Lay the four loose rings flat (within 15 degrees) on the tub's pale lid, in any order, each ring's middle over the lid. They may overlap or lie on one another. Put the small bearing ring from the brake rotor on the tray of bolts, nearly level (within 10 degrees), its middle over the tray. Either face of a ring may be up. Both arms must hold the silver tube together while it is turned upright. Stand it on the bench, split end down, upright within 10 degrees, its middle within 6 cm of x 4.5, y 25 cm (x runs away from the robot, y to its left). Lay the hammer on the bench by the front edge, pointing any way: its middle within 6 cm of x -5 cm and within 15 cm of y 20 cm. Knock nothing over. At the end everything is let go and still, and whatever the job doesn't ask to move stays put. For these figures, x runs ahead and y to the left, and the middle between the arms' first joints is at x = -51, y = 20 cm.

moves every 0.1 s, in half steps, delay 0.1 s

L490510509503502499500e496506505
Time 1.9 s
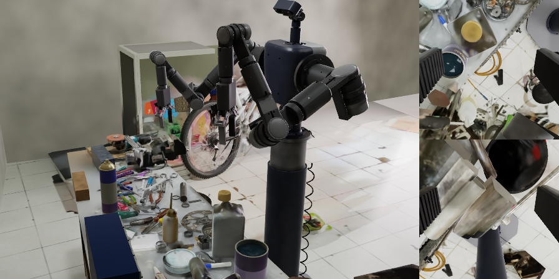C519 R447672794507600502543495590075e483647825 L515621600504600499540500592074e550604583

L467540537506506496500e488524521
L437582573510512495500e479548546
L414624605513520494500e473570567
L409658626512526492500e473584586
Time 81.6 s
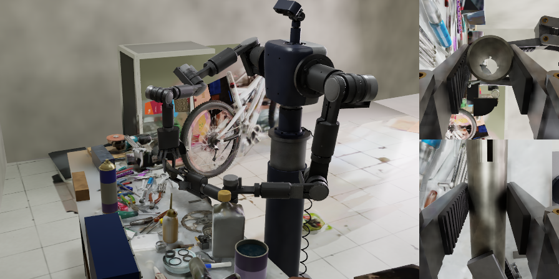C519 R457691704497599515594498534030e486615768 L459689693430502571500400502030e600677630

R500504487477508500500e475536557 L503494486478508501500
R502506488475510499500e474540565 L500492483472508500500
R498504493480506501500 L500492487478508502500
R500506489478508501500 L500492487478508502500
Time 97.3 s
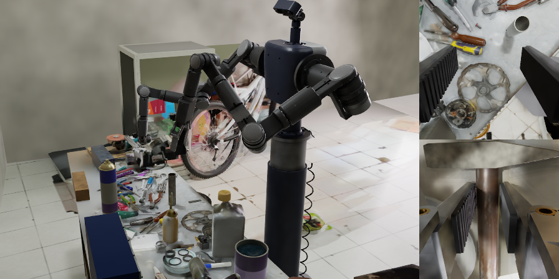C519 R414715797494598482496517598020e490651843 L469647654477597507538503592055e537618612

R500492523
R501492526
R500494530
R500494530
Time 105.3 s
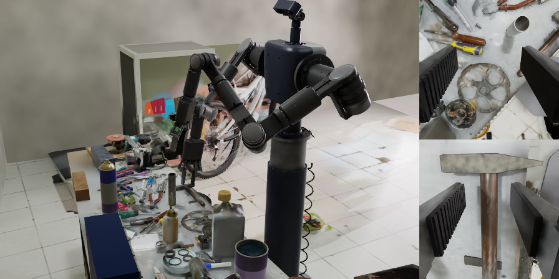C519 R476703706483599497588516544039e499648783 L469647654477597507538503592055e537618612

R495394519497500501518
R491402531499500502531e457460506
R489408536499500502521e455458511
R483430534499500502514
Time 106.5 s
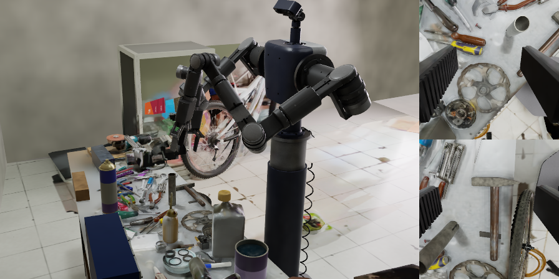C519 R475676715483598496588517544073e489639784 L469647654477597507538503592055e537618612

hold
hold
hold
hold
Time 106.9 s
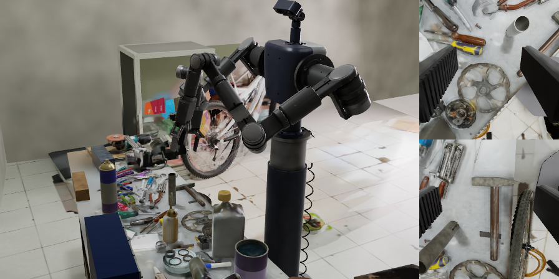C519 R474676715483598496588517544073e489639784 L469647654477597507538503592055e537618612

hold
hold
hold
hold
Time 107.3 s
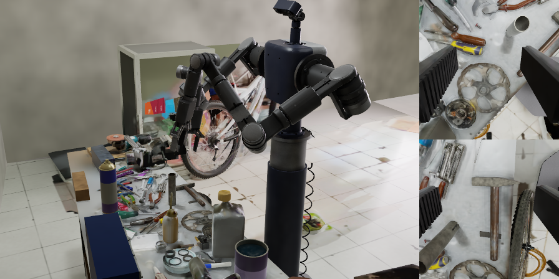C519 R474676715483598496588517544073e489639784 L469647654477597507538503592055e537618612

done
